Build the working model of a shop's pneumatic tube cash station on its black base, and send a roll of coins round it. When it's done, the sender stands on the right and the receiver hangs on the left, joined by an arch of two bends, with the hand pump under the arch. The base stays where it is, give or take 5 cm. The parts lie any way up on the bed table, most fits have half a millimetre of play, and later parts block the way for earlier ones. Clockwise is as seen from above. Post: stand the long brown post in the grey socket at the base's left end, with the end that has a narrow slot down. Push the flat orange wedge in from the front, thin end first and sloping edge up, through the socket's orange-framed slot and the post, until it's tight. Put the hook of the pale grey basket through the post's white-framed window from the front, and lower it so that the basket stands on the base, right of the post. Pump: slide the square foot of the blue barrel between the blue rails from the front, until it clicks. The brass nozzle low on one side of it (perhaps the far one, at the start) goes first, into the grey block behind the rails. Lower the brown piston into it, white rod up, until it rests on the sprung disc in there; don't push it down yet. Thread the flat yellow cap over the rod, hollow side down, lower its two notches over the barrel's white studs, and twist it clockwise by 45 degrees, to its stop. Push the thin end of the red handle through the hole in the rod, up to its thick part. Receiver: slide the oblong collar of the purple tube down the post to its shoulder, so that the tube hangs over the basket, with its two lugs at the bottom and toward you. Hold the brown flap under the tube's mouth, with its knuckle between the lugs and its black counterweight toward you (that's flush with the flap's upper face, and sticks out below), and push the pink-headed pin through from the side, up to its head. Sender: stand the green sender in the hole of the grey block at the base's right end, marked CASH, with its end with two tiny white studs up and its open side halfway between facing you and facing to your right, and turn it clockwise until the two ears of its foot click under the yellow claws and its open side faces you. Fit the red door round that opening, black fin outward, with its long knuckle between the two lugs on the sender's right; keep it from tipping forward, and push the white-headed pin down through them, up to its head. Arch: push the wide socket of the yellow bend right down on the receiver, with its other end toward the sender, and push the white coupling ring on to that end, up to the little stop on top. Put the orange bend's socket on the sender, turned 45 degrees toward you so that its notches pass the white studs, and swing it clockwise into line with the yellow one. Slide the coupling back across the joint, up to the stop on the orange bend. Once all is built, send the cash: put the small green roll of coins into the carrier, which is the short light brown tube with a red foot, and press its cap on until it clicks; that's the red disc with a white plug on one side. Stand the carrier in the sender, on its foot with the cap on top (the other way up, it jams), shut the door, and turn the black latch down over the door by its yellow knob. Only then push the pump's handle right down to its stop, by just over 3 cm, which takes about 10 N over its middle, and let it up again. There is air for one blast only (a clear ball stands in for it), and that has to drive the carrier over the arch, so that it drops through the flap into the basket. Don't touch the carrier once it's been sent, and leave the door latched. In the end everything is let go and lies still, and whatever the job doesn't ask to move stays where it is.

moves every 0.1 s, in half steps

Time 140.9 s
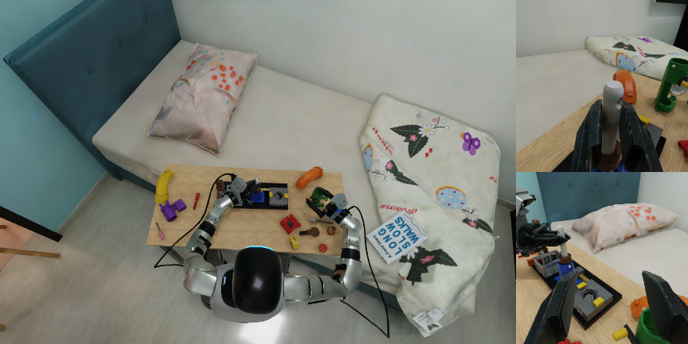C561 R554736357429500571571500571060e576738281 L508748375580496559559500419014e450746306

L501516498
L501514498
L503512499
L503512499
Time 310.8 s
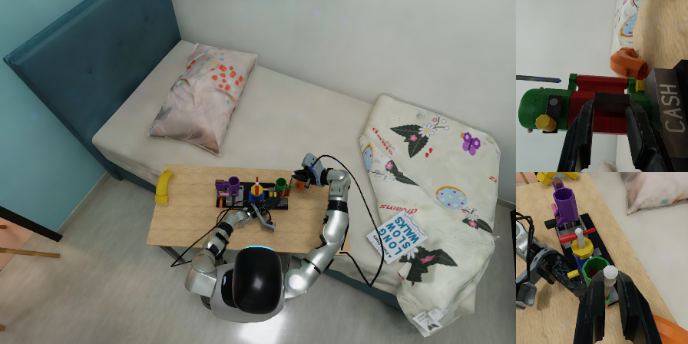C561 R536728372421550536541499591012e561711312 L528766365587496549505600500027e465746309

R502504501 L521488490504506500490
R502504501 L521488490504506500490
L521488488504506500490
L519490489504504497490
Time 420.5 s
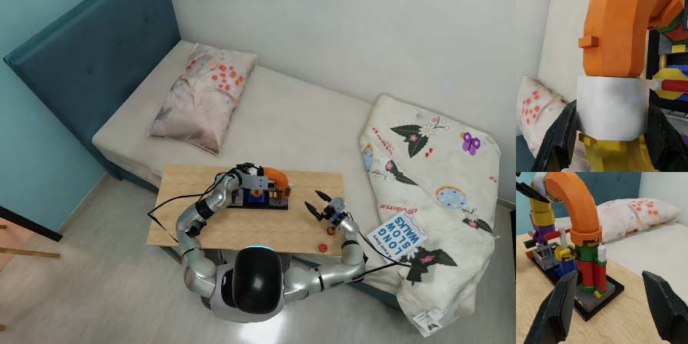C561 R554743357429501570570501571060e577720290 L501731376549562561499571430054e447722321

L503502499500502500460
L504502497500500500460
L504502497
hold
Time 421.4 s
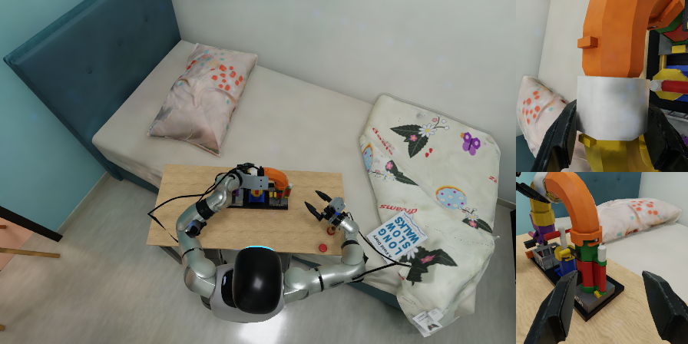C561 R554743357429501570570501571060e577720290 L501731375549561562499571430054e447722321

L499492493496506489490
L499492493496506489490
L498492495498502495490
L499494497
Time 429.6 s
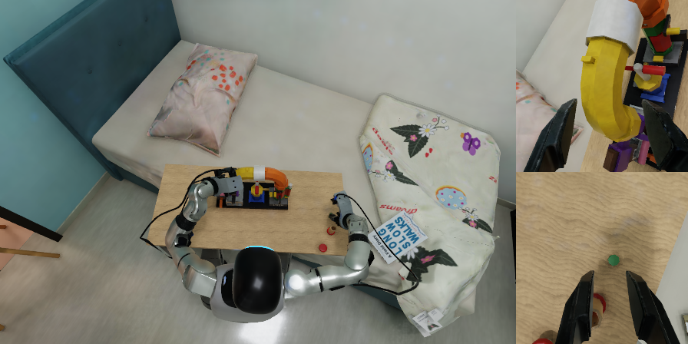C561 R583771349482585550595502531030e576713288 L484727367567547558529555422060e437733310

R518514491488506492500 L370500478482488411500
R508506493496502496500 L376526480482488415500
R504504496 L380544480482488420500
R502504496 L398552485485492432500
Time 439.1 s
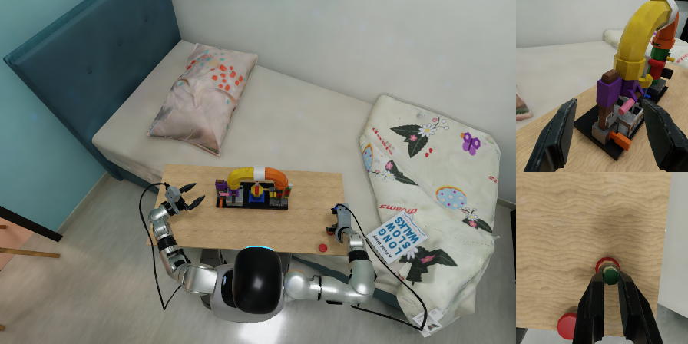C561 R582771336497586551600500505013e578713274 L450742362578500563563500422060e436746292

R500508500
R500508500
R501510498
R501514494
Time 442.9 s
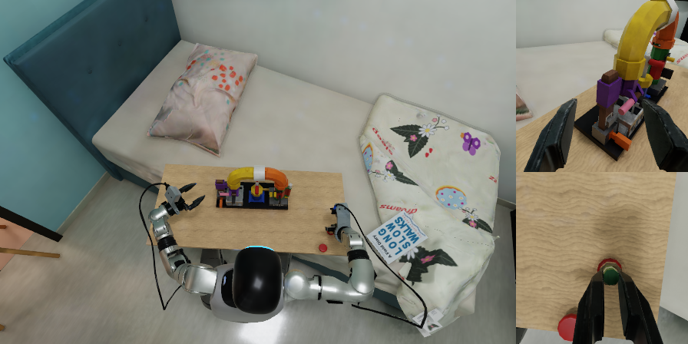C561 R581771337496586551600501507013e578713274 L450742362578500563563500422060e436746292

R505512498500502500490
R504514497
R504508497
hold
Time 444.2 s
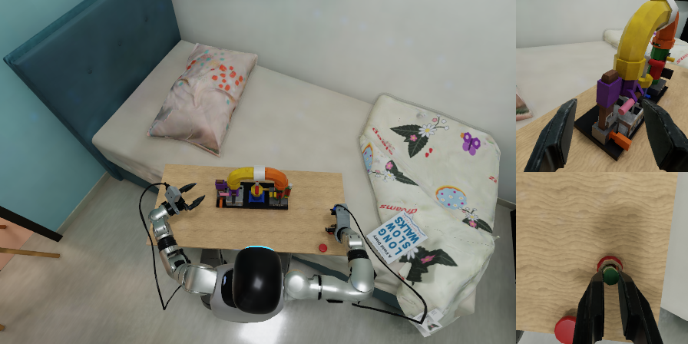C561 R582773337496586551600500507013e578713275 L450742362578500563563500422060e436746292

hold
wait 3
R501502503
R501502503500500500514
R500500500500500500514
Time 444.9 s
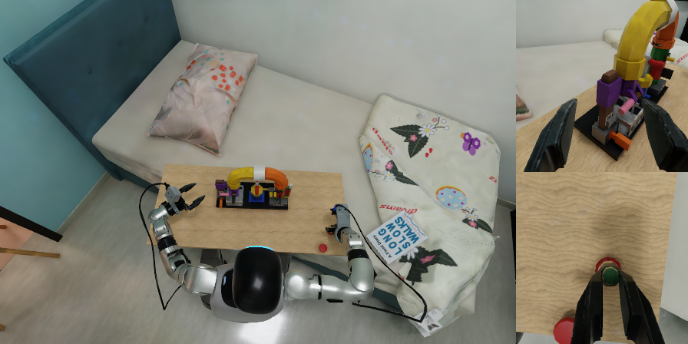C561 R582773337496586551600500507019e578713275 L450742362578500563563500422060e436746292

R500500500500500500510
hold
hold
hold
R500478487
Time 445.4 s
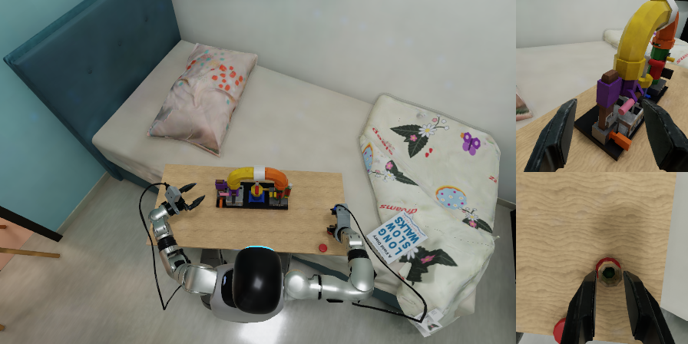C561 R582773337496586551600501506025e578713275 L450742362578500563563500422060e436746292

R502454474
R501424485502492501523
R501410503502484501523
R504400538508474506512
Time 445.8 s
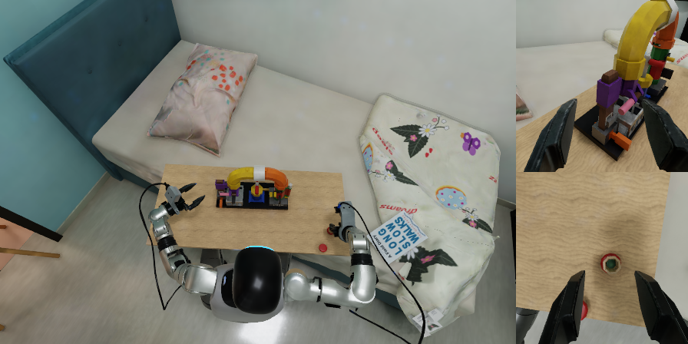C561 R581760336490585552599504512046e578713273 L450742362578500563563500422060e436746292

R507396562513466509500
R495424587527456513500
R483452601538450517500
R454496587545450527500
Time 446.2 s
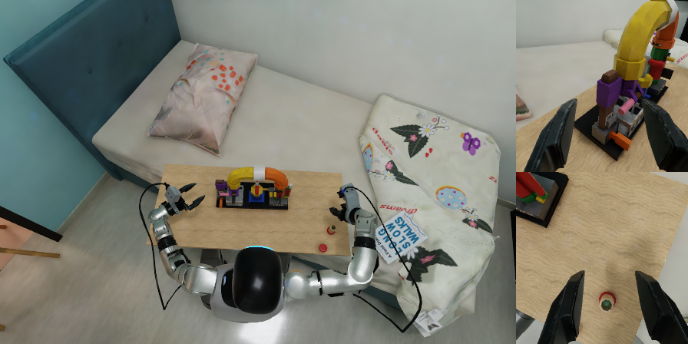C561 R578751351467575557591509540047e577711284 L450742362578500563563500422060e436746292

R435520568547452537500
R428534524548466546500
R431538495550478552500
R460530451548498546500
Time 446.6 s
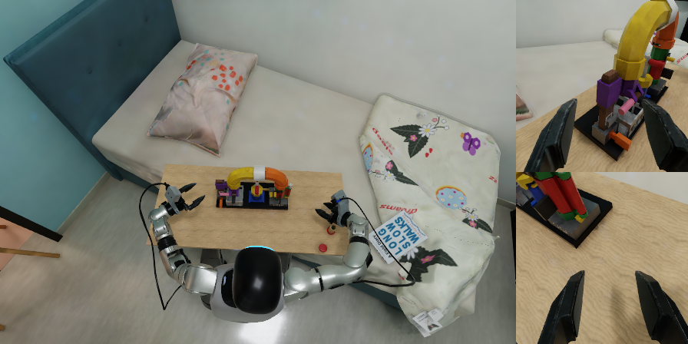C561 R566762352438549561577522561047e577717288 L450742362578500563563500422060e436746292

R485520428547512537500
R510504422538520521500
R518498428530522511500
R523494440522520500500
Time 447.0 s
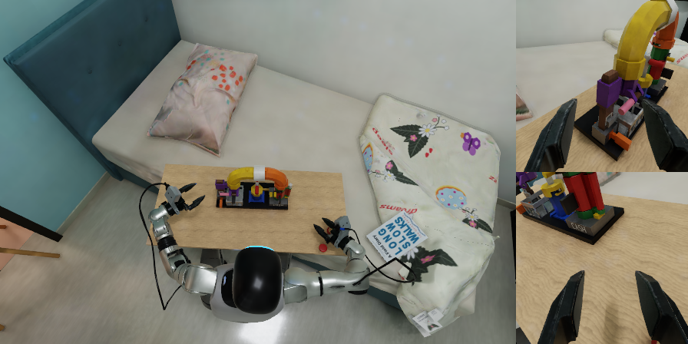C561 R565766338439528574579521557047e578721281 L450742362578500563563500422060e436746292

R523498445517518497500
R522496451516518495500
R524488456518518491500
R523488458523520485500
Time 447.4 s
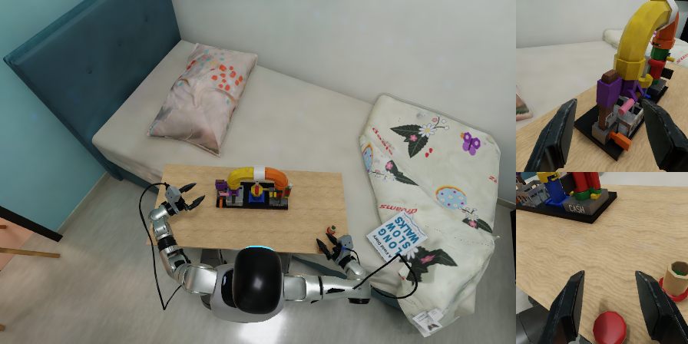C561 R569771325449527582586518548047e579723274 L450742362578500563563500422060e436746292

R525504450521524479500
R521524445516526477500
R518546437507526477500
R510550440501514480500
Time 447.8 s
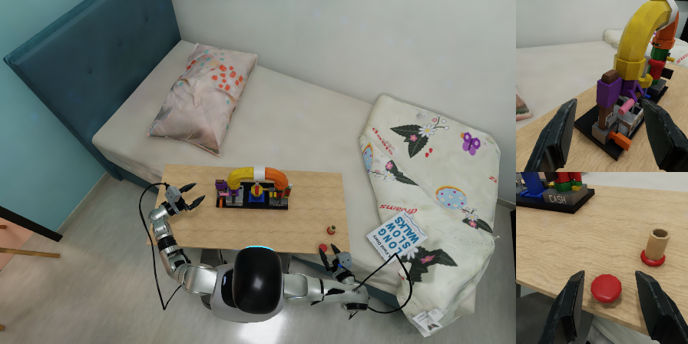C561 R572776317467523592594505533047e578729269 L450742362578500563563500422060e436746292

R506542452496506485500
R505522471496502489500e494512477
R503512481494498495500e498500481
R499504493495496497500
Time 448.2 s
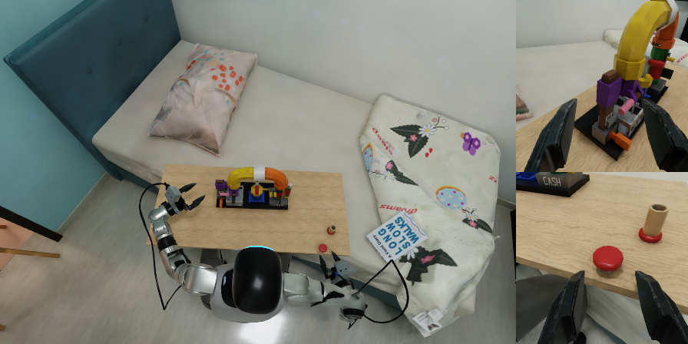C561 R573780312471524593596500529047e577733266 L450742362578500563563500422060e436746292

hold
R497506492494496499500
R496506489494496499500
R498506490495496497500
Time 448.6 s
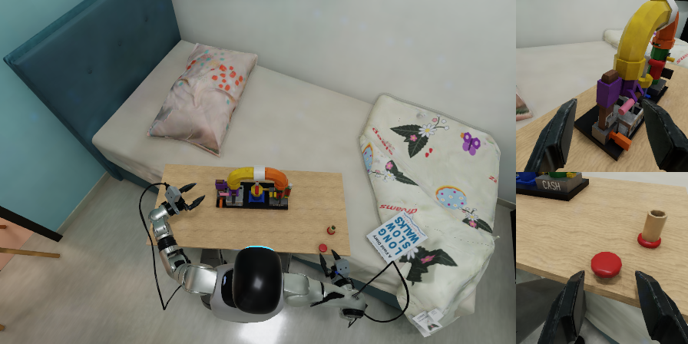C561 R573779313471523593596500529047e577733266 L450742362578500563563500422060e436746292

R498506490495496497500
R497506487494496499500
R497506487494496499500
R498506490494498499500
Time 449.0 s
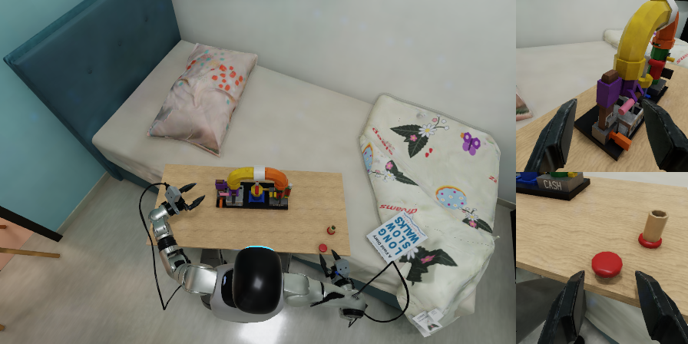C561 R573779313471523593595500530047e577733266 L450742362578500563563500422060e436746292

R498506490494498499500
R496506489494498499500
R497506487494496499500
R496506487494496499500
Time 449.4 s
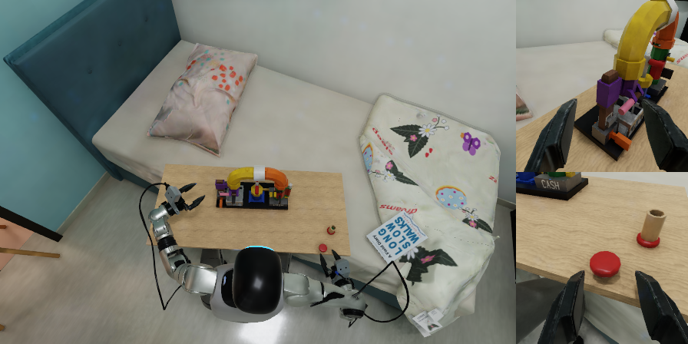C561 R573779313471524593596500530047e577733266 L450742362578500563563500422060e436746292

R496506489494496499500
R498506490494498499500
R496506489494496499500
R495508497494498499500
R493510505494498499500
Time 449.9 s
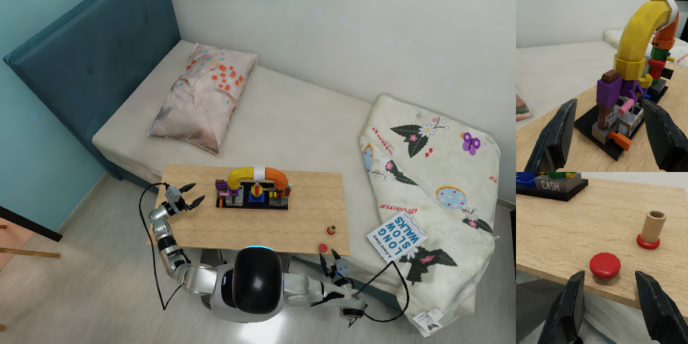C561 R573779314472523593596499529047e577734266 L450742362578500563563500422060e436746292

R487512509494496499500
R487514507491496500500
R488516505491496500500
R489516504491498500500e499498493
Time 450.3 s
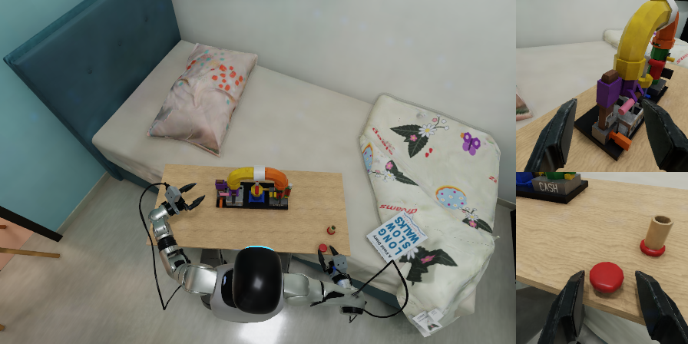C561 R572780318472523593596499529047e577734267 L450742362578500563563500422060e436746292

R491514504492498498500e499498493
R491510509496496498500
R489508513
R491510509494496499500
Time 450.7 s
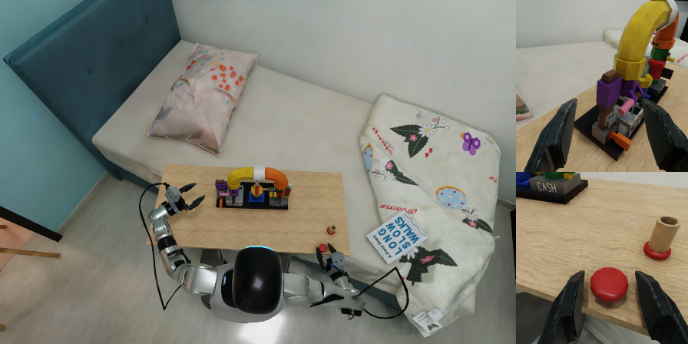C561 R571781320472523593596500529047e577735267 L450742362578500563563500422060e436746292

R492512507492496498500
R490512506494496499500
R494510499494496499460
R495508493494496499460
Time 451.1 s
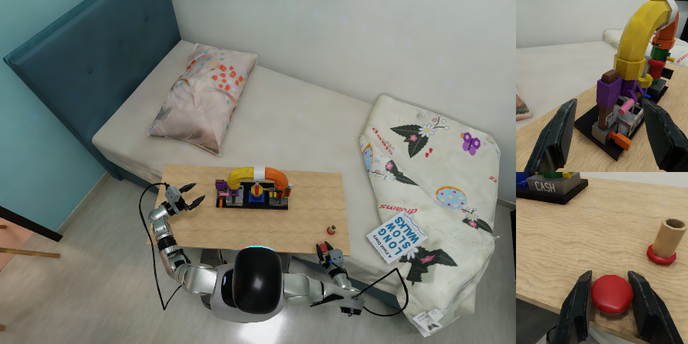C561 R570782323472523593596500529033e577735268 L450742362578500563563500422060e436746292

R497508492494498499467
R497506492495498497469
R497506492495496497469
R497506492494496499469
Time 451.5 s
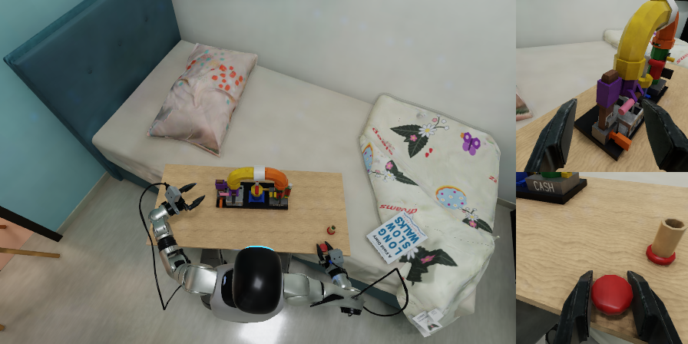C561 R570782323472523593596500529032e577735268 L450742362578500563563500422060e436746292

R498506490494496499490
R500506491494496499490
R500506491495498497490
R502506492495498497490
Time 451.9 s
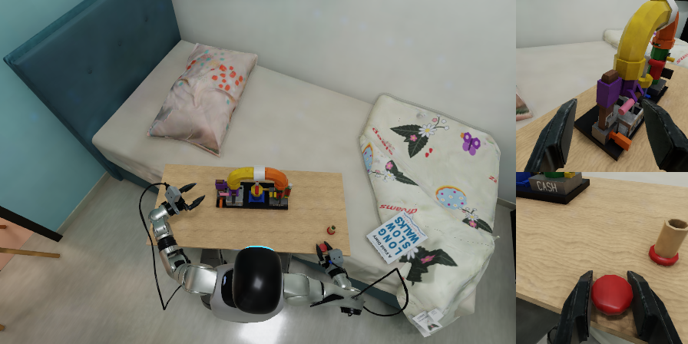C561 R569782323471523593596500529032e577735268 L450742362578500563563500422060e436746292

R500506491495498497490
R498506490494496499490
R498506490494498499490
R498506490495498497490
R498508490495498497490
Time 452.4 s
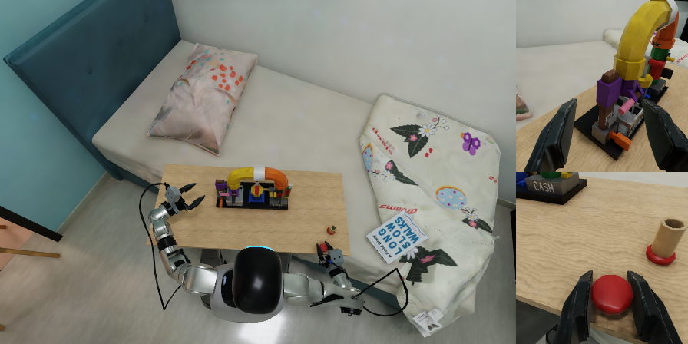C561 R570782323472523593596500528032e577735268 L450742362578500563563500422060e436746292

R498506490495496497490
R496506489494496499490
R496506489494496499490
R498506490494496499490
R498484495496498498490
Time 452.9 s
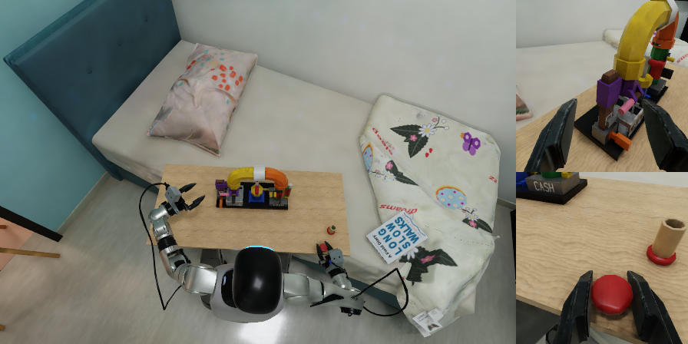C561 R570782323472523593596500529032e577735268 L450742362578500563563500422060e436746292

R500460500498500499490
R511442514498506499490
R518434527499512502490
R538438555497524501490
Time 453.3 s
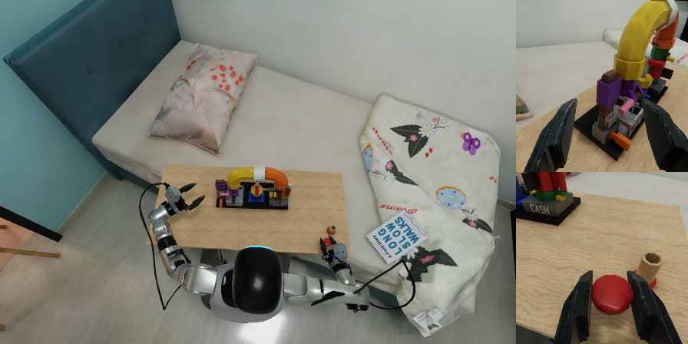C561 R573771328477522595597498524032e579725271 L450742362578500563563500422060e436746292

R555444574497534501490
R551468577495532502490
R541488570494526504490
R525516544493516501490
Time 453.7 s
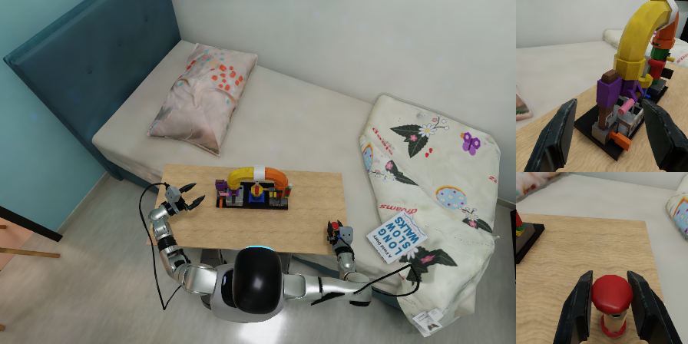C561 R580764341494521598600500506032e579721274 L450742362578500563563500422060e436746292

R513536520494508499490
R508530502495502497490
R503512499498498495490
R503500499498498495490
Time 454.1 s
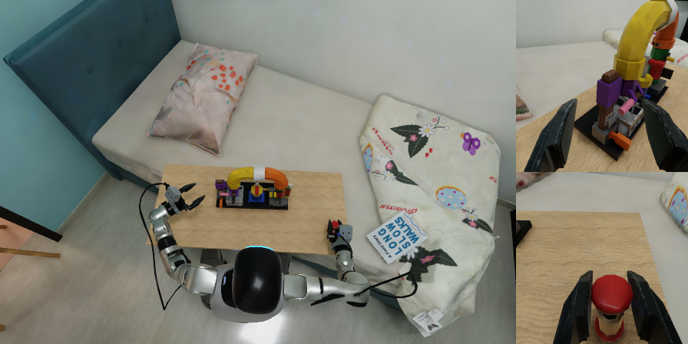C561 R582769343497523597600501502032e579725274 L450742362578500563563500422060e436746292

hold
hold
hold
R499498497497492496490
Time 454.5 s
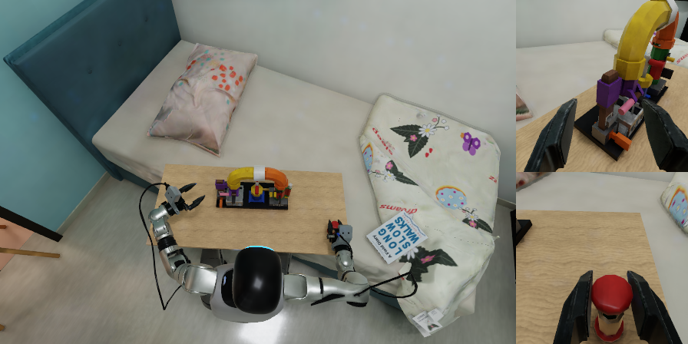C561 R582769343497523597600501503032e579725274 L450742362578500563563500422060e436746292

R499498497497488496490
R501502498499490497490
R507506499
R506506501
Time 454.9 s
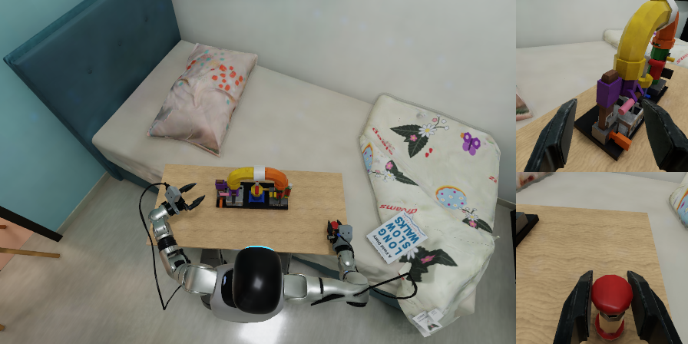C561 R581770342492524597600499509032e579725274 L450742362578500563563500422060e436746292

R504508500
R503506499
hold
hold
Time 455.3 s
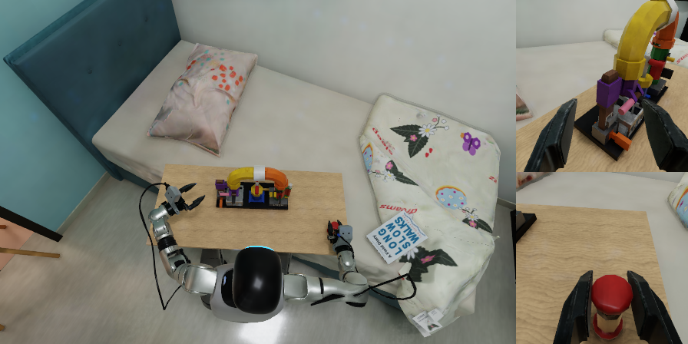C561 R582770342492524597600499508032e579726274 L450742362578500563563500422060e436746292

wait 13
R501498498
hold
hold
hold
hold
hold
hold
hold
R500502500
R500504500
R500506500
R500508500
R500508500
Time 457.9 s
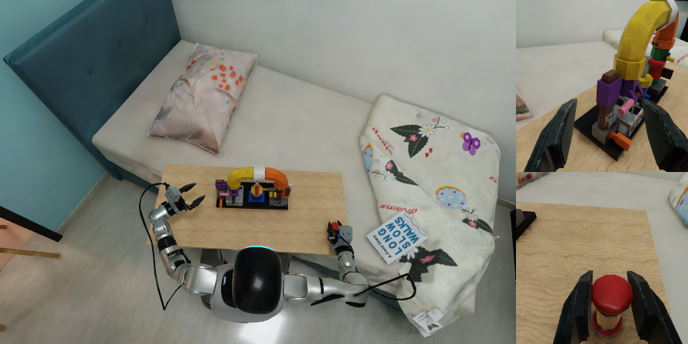C561 R582771342492524597600499508032e579727273 L450742362578500563563500422060e436746292

R498508499500502500490
R498510499497500501490
R496510498
R496510500
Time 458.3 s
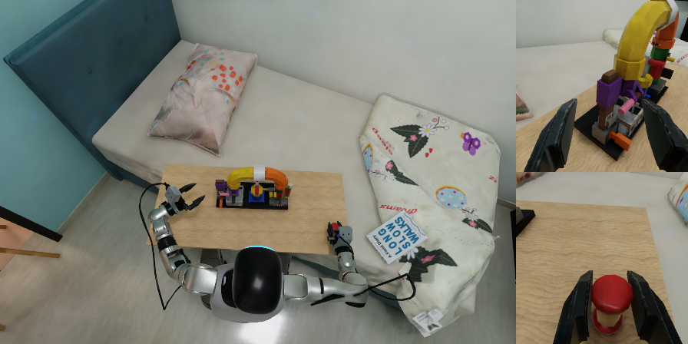C561 R582772342493524597600500508032e579727273 L450742362578500563563500422060e436746292

R497508501
R497506501
R498504499
R498504499
R498506499
R498506499
R498504499
R500504500
R498504499
R498504499
R498506499
R498506499
R498514499
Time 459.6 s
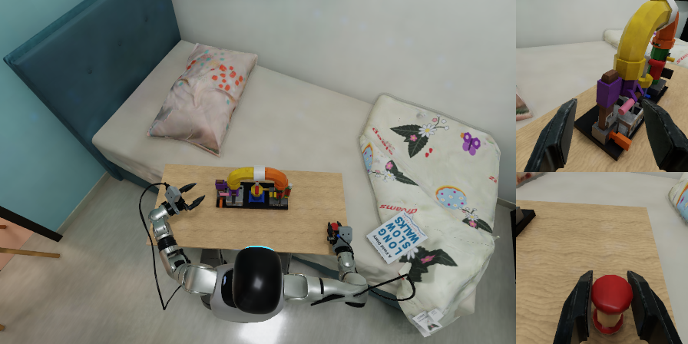C561 R582772342492524597600500508032e579728273 L450742362578500563563500422060e436746292

R498522499
R498530495493500501490
R498538490488500501490
R496528491490500502490
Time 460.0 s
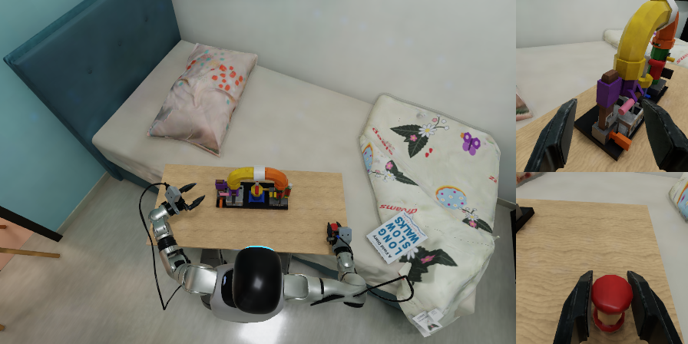C561 R582774342492524597600500508032e578730273 L450742362578500563563500422060e436746292

R496522494493500501490
R496522494491500500490
R496522494491500500490
R496522494490500502490
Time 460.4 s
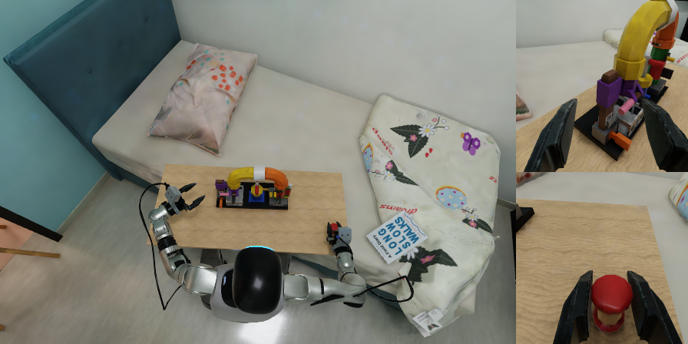C561 R582774342492523597600499508032e578730273 L450742362578500563563500422060e436746292

R496522494492500503490
R496520494492500503490
R496520494493500501490
R496522494492500503490
R496520494492500503490
R496522494490500502490
R496522494490500502490
R495522493492500503490
R497520492493500501490
R497522492493498501490
R496526494492496503490
R497526492492496503490
R497524492492498503490
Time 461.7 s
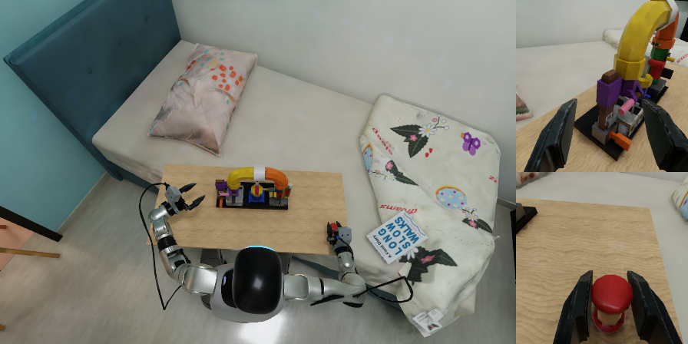C561 R582774342490523597599499510032e578730274 L450742362578500563563500422060e436746292

R497524492492500503490
R497524492492502503490
R497524492492502503490
R496524491491500504490
R497526492489500504490
R497526492489500504490
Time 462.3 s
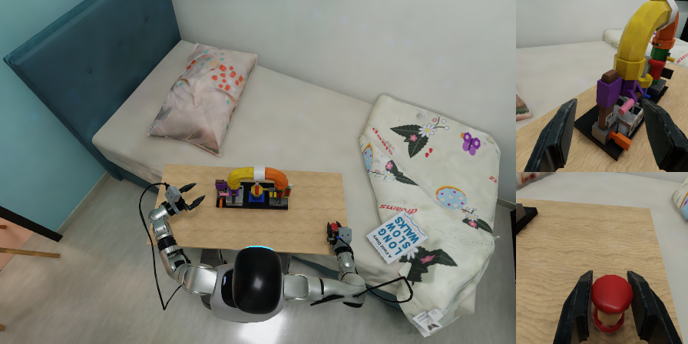C561 R582774342490522597599499511032e578731274 L450742362578500563563500422060e436746292

R497526492490502502490
R497524492492502503490
R496524491492500503490
R497524492491502504490
R497526492489500504490
R496526491489500504490
R497526492490502502490
R497524492492500503490
R496524494495496502490
R496524494493496501490
R499526493491500500490
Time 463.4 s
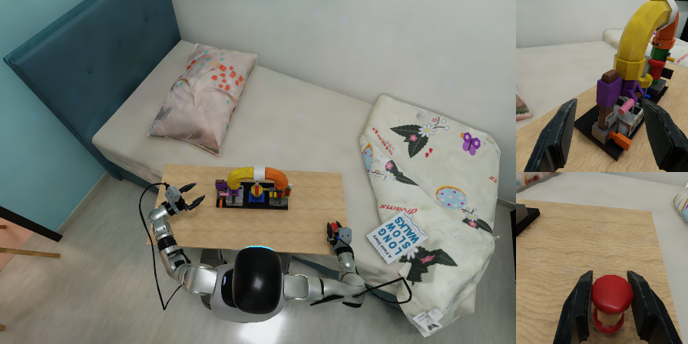C561 R582774342488521597599498512032e578731274 L450742362578500563563500422060e436746292

R497526492487500503490
R497526492485502504490
R497526492486502506490
R497526492487502507490
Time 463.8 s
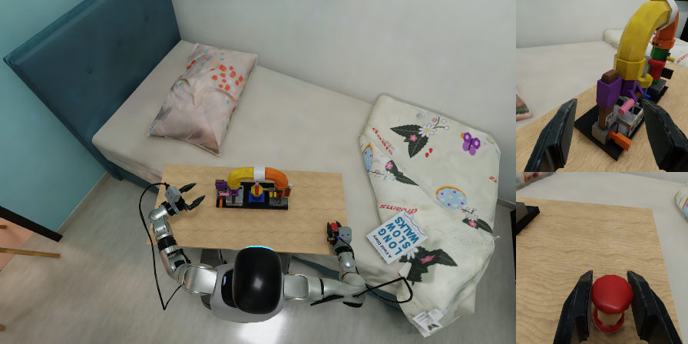C561 R582774342488522597599499512032e578731274 L450742362578500563563500422060e436746292

R499526493490502506490
R497526492493500505490
R497524492494500504490
R499524493494502504490
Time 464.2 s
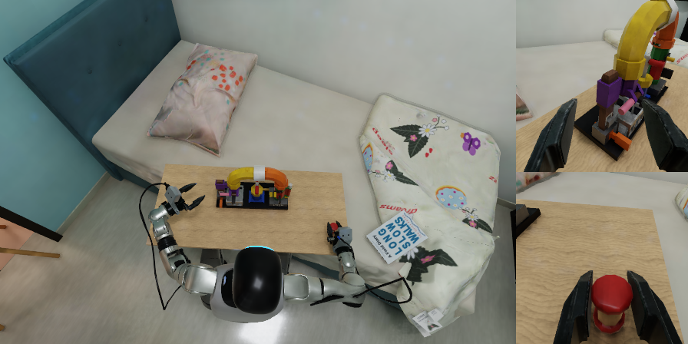C561 R582774342488521597599499513032e578731274 L450742362578500563563500422060e436746292

R497526492492502503490
R497526492490502502490
R497526492488502501490
R498528490487502503490
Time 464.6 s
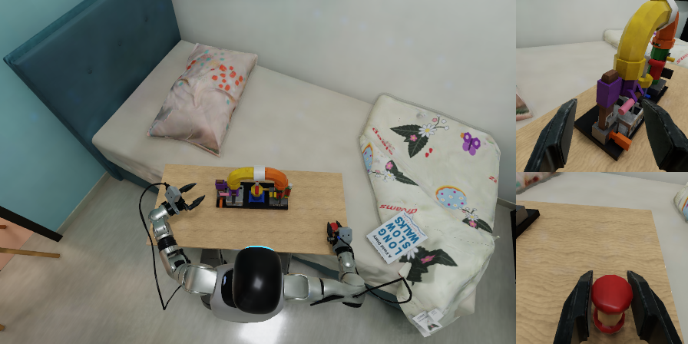C561 R582774343488521597599499512032e578732274 L450742362578500563563500422060e436746292

R496528489487500503490
R498528490490500502490
R498528490490500502490
R498526490488500501490
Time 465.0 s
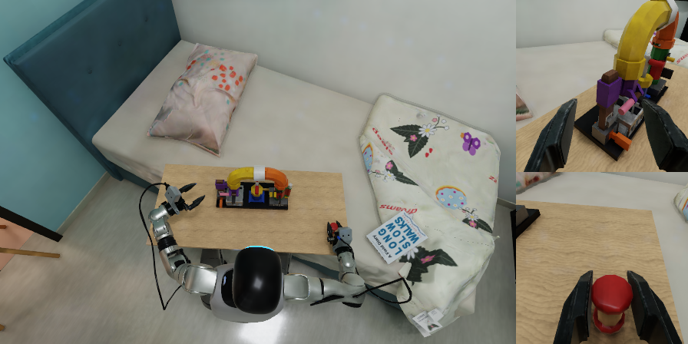C561 R582774343488521597599499512032e578732274 L450742362578500563563500422060e436746292

R498528490487502503490
R498528490487502503490
R498526490489502504490
R498528490489500504490
R498528490490500502490
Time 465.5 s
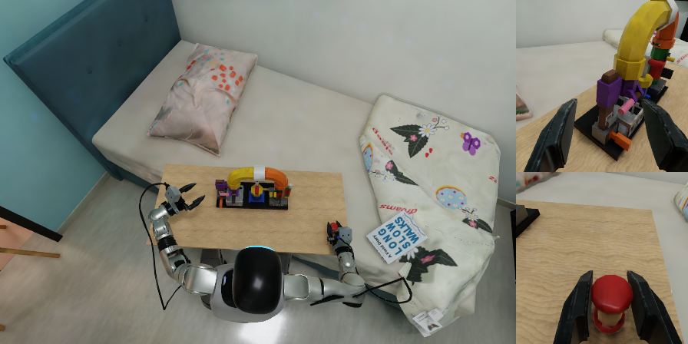C561 R582774343488521597599499512032e578731274 L450742362578500563563500422060e436746292

R498526490490500502490
R496528489487502503490
R496528489487502503490
R496528489489502504490
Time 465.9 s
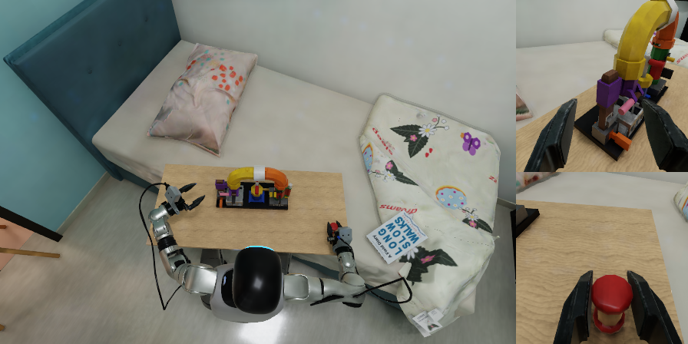C561 R582774343488521597599499512032e578731274 L450742362578500563563500422060e436746292

R498526490490500502490
R498526490490500502490
R499520493492500503490
R499514497495500502490
